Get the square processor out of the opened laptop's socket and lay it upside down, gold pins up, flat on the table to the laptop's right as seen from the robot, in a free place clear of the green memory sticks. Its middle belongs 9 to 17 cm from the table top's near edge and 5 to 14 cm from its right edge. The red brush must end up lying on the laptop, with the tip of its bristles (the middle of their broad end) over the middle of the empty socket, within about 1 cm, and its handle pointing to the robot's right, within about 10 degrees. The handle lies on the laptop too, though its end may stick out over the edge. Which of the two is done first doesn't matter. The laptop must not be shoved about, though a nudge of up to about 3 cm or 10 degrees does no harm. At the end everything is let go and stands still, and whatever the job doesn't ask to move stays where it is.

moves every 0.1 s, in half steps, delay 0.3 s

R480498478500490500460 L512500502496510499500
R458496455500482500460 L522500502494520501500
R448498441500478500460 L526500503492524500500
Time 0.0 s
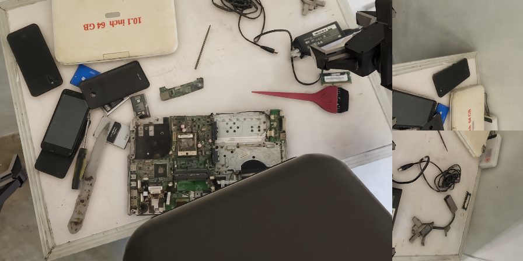C580 R565661333454560565580497559107e598653221 L408660270489558581599500513107e459654168

R463500458500484500474 L518504501494516501500
R465502459500484500487e532478472 L516504503494516501500
R455502449500478500494e539472469 L524502503494522501500
R454506440501476496500 L526502503492526500500e448478484
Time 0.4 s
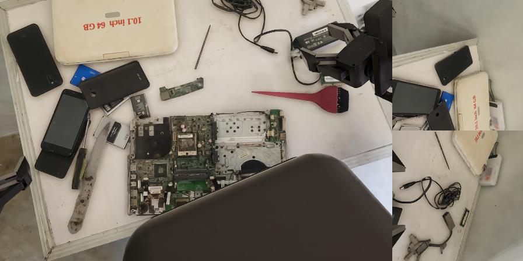C580 R557660324446559560573497568060e601650216 L412660270500562579600501500107e453653166

R466506457500484498500 L518502501494518501500e461484488
R466508457500482500500 L514502501493516503500
R457508451500476500500e538472483 L524504503493522503500
R450512442500474500500e545466486 L528502503493526503500
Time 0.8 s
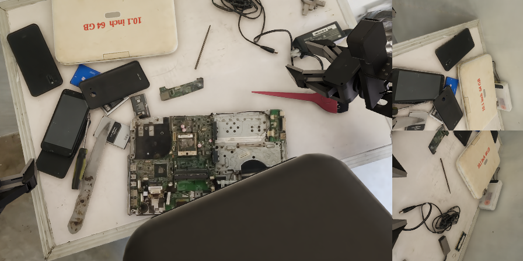C580 R548661315439559553563496578055e607646211 L416660271511565575599500485107e445650164

R471510462500484498500 L518502503496516501500
R469514459498482498500 L520502504493516503500
R458516451500476500500 L527502505491524502500
R453520446500472500500 L529500506493526503500
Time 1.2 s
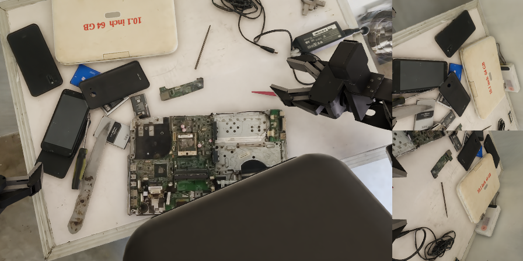C580 R540662306432559544551495586055e612642209 L421661271520568570596501472107e438647163

R458528445500472500500 L529500506493526505500
R456530445500470500500 L534502504493528505500
R463532450498474500500 L529502506493526505500
R462534454500472500500 L530502504493526505500
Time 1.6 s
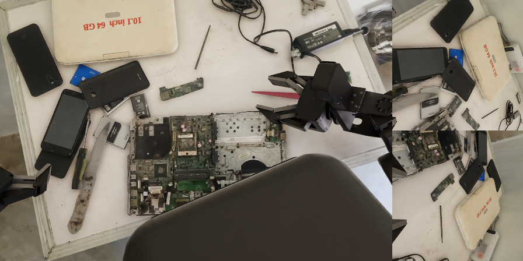C580 R530666296424558530532494594055e618638209 L428661272532572561589500454107e430643165

R460540452500468500500 L534502504493530507500
R467536459500474498500 L529502506495526507500
R468538463502474500500 L529502506495526507500
R463544458502468502500 L536502505493530507500
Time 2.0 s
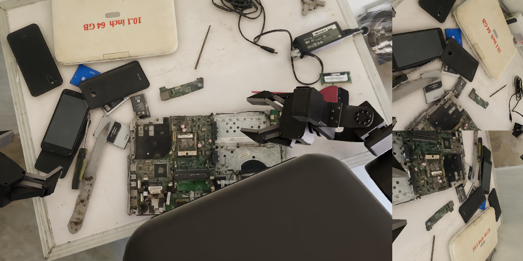C580 R523672287420557516515494599055e621636213 L434662272539576552579500439107e423639167

R472544466500474500500 L529502506495526505500
R487520485500488498500 L533502508495528507460
R497504495 L542504506494534509460
L545502509494540511460
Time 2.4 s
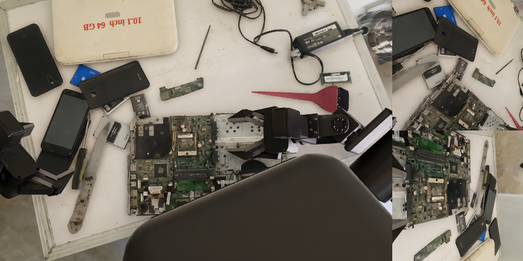C580 R517680280418557501496493600055e623637219 L440663273545580541567500426107e416634172

L545502509493540513472
L543502510495538513485
L545502511498540512493
L543504510498540512500
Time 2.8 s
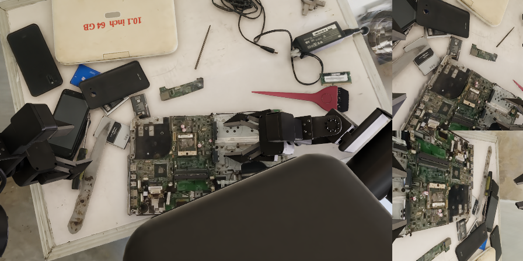C580 R517680280418557500495492600055e623637221 L450664274548584524545499411058e410630181

L544504513499538514500
L546502513500538512500
L549502511500540512500
L544504513502540513500e496486564
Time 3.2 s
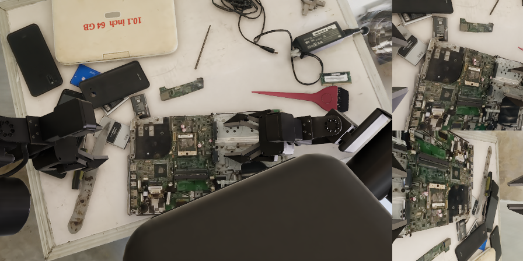C580 R517680280418557500495492600055e623637221 L458666275545589509519500402052e407628193

L547506511502540511500e498482565
L540506512504538513500
L541506510504538513500
L543506508504540511500
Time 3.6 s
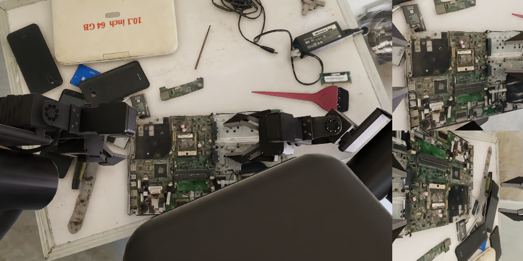C580 R517680280418558500495492600055e623637221 L469668276537593495488500401052e407628206

L541508510504540511500e506478562
L539508510504540511500e504470564
L535506511508538514500
L535508511508538512500
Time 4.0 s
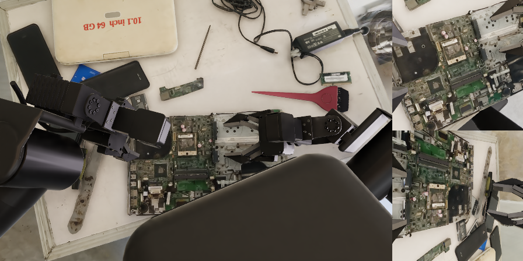C580 R517680280418558500495492600055e623637221 L476669277529595489464500407052e409626216

L537510507506540509500
L533512508508540510500e512470555
L533512508508538510500e510462555
L525510509510538512500
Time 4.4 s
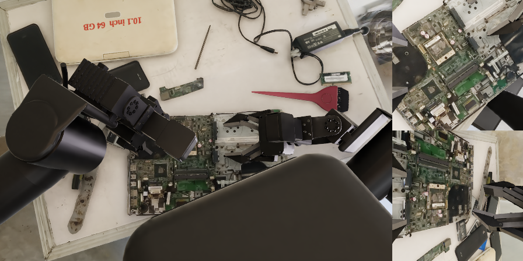C580 R517680280418558500495492600055e623637221 L483671279518598487440500420052e412623226

L529510510510540510500
L527512507511540508500
L525512507511538506500e515470540
L523514507511538506500e513466539
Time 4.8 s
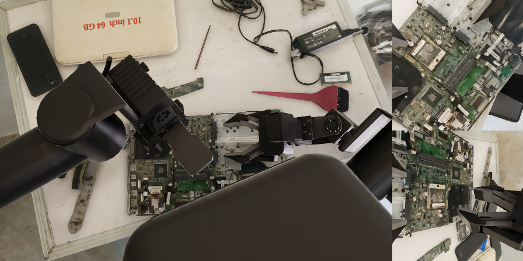C580 R517680280418558500495492600055e623637221 L489674280508599490420500440052e415618235

L515512507511536508500
L511508506507524505500
L509508504506522501500
L509508504508524502500
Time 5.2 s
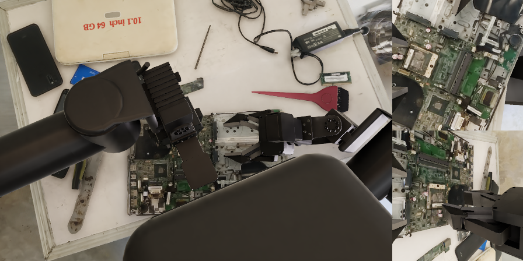C580 R517680280418558500495492600055e623637221 L494677281502600496407500464052e418615242

L507508503507522503500e507478518
L506504501504514501500e505478515
L501504504504512503500
L504506503506516501500
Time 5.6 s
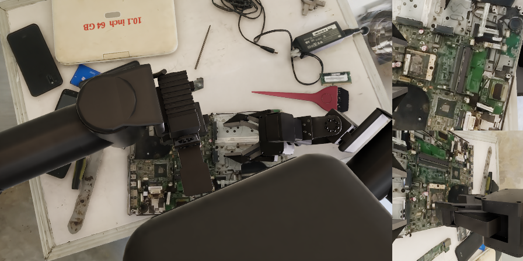C580 R517680280418558500495492600055e623637221 L496679281500600501402501479052e420613244

L508508502506518501500
L506508501506518501500
L506504503504514501500
hold
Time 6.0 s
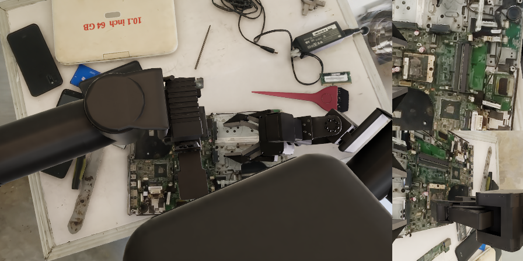C580 R517680280418558500495492600055e623637221 L497680281500600505400500491052e421610247

hold
hold
hold
R498512500 L498514500
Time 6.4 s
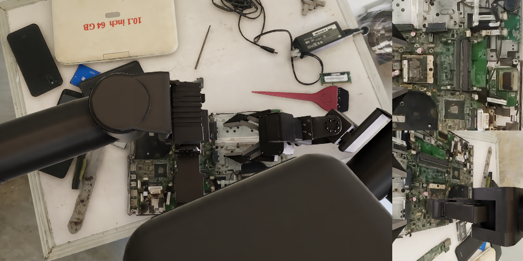C580 R517680280418558500495492600055e623637221 L497681282500600506400500495052e421610247

R496522499 L496524497
R494526501 L495526495
R494518501 L495522493
R500512502 L497512495
R504510503 L496506497
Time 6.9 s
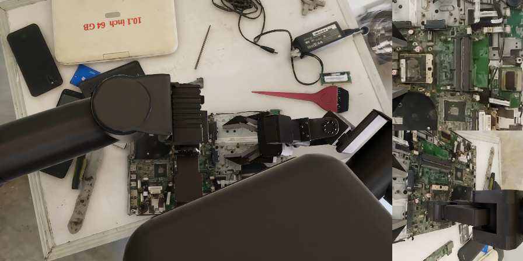C580 R516684279418558500494493600055e623638221 L497684282500600506400500495052e421611247

R506512503
R506514503
R507518503
R509522504
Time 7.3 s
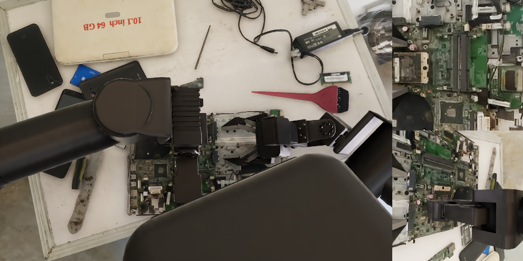C580 R516685279418557499494492599055e623638221 L497685282500600506400500495052e421611247

R511522504
R511522504 L500500500500500500493
R509522504499504496500 L500500500500500500493
R509522504499504496500 L500500500500500500495
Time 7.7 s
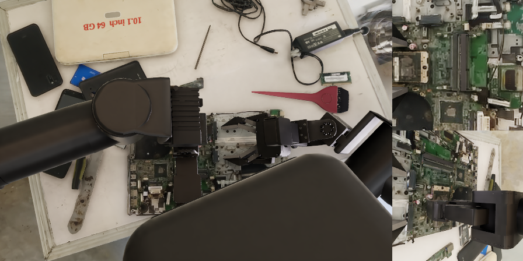C580 R516685279417556499493491599056e623638221 L496685281500600506400500495052e421612247

R511522504497504495500
R511522504497504495500
R511522504499504496500
R509522504499504496500
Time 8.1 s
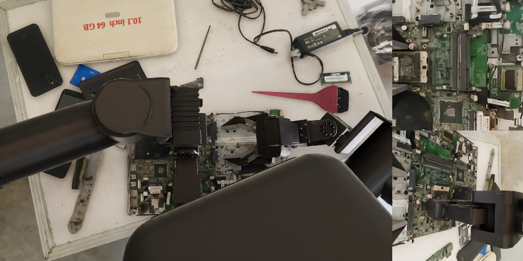C580 R516685279417555499493491599056e623638221 L496685281500600506400500495045e421612247

R509522504497504493500
R511522504497504493500
R511522504499504494500
R509522504499504496500
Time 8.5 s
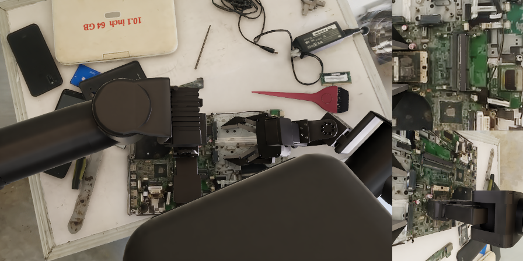C580 R516685279417555499493491599056e623638221 L496685281500600506400500495045e421612247

R509522504499504496500
R511522504499504496500
R511522504497504493500
R511522504497504493500
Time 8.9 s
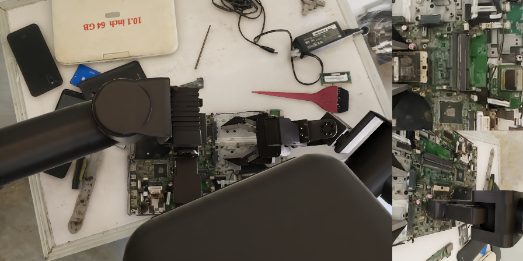C580 R516685279417555499493491599056e623638221 L496685281500600506400500495045e421612247

R509522504497504493500
R509522504499504496500
R511522504499504496500
R512522502499504496500
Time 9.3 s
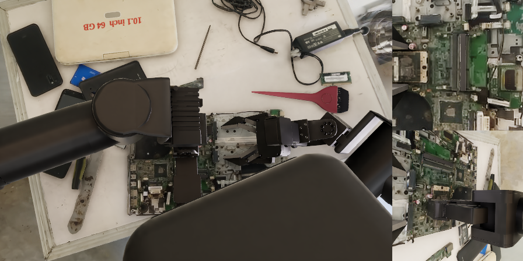C580 R516685279417555499493492599056e623638221 L496685281500600506400500495045e421612247

R511522504497504493500
R511522504497504493500
R509522504497504493500
R509522504499504496500
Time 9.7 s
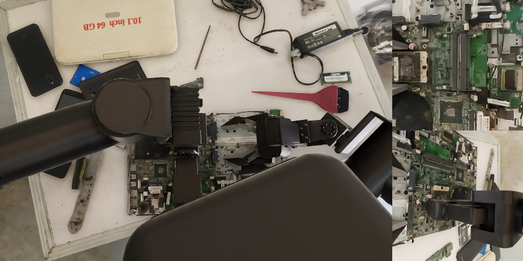C580 R516685279416555499493491599056e623638221 L496685281500600506400500495045e421612247

R511522504499504496500
R512522502499504494500 L500500500500500500494
R512522502497504493500 L500500500500500500494
R511522504497504493500 L500500500500500500488
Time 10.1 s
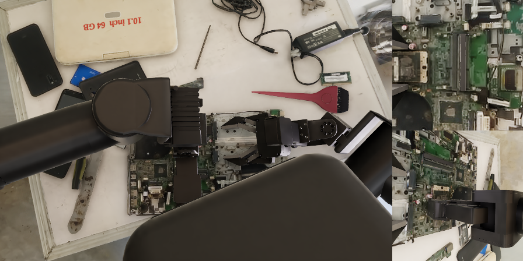C580 R516685279416555499493491599056e623638221 L496685281500600506400500495045e421612247

R509522504497504495500 L500500500500500500488
R509522504497504495500 L500500500500500500491
R511522504499504496500 L500500500500500500492
R512522502499504494500 L500500500500500500494
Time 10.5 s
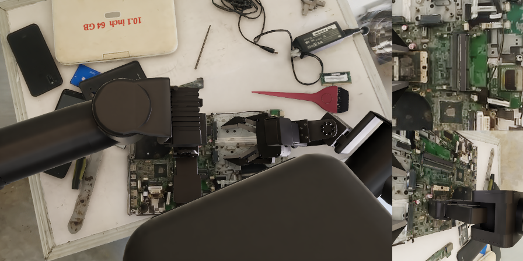C580 R516685279417555499493491599056e623638221 L496685281500600506400500495037e421612247

R512522502497504493500 L500500500500500500504
R511522504497504493500
R509522504497504495500
R509522504497504495500
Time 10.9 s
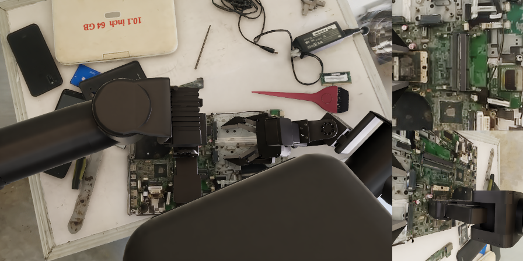C580 R516685279417555499493491599056e623638221 L496685281500600506400500495037e421612247

R511522504497504495500
R511522504499504494500
R511522504499504494500
R509522504499504494500
R509522504499504494500
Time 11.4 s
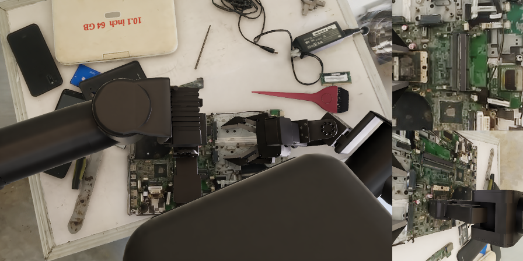C580 R516685279417555499493491599056e623638221 L496685281500600506400500495037e421612247

R511522504499504496500
R511522504497504495500
R511522504497504493500
R511522504497504493500
R510522502499504494500
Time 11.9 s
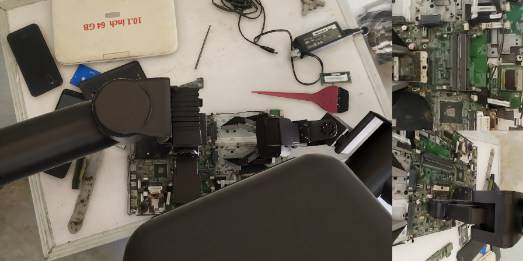C580 R516685279416555499493491599056e623638221 L496685281500600506400500495037e421612247

R510522502499504496500
R511522504499504496500 L500480498
R511522504497504495500 L500462498
R511522504497504493500 L502456500503498486500
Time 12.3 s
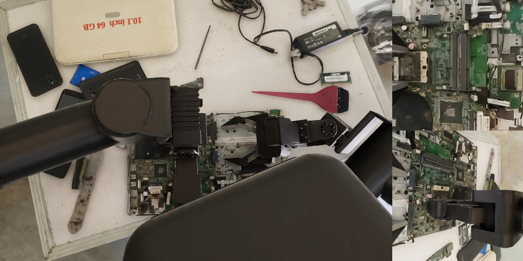C580 R516685279416555499493491599056e623638221 L496685281500600506400500495037e421611246

R511522504497504493500 L503462505507496473500
R509522504497504493500 L497472504509494465500
R509522504499504494500 L498478502507494463500
R512522502499504496500 L496480499505492462500
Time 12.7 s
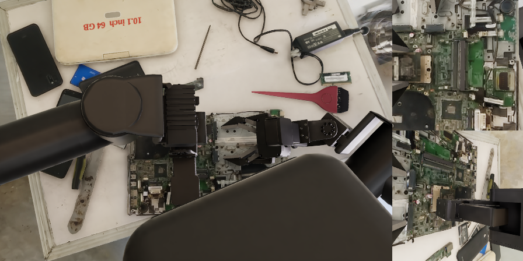C580 R516685279416555499493491599056e623638221 L497678281509599507401510494037e417610243

R512522502499504496500 L498480500508492461500
R511522504497504495500 L498480500508494461500
R511522504497504493500 L496482499507494463500
R509522504497504493500 L498480502507492463500
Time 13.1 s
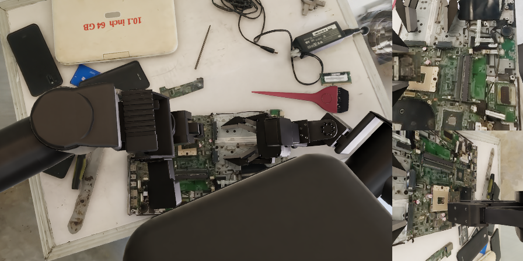C580 R516685279416555500494491599056e623638221 L498673281540590515409541492037e407610230

R510522502497504493500 L498482498505492462500
R506492503499502496500 L496484497504494466500e486516448
R501462504496502497500 L496488499505496473500e490516457
R495442505498500502500 L498490502505494474500
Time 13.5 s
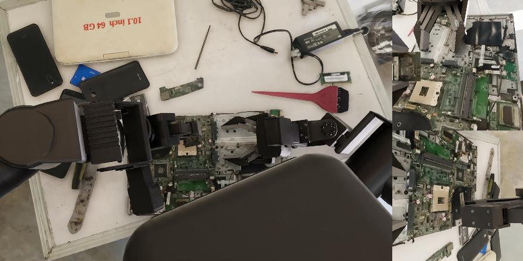C580 R516685279417555499494491599056e623638221 L499669282560577521423563491037e402611221

R490434510497490516500 L498486500504494470500
R490436519493484527500 L498482500505494464500
R494440529492484531500 L498484502507494463500
R494440529492484531500 L498484500505494462500
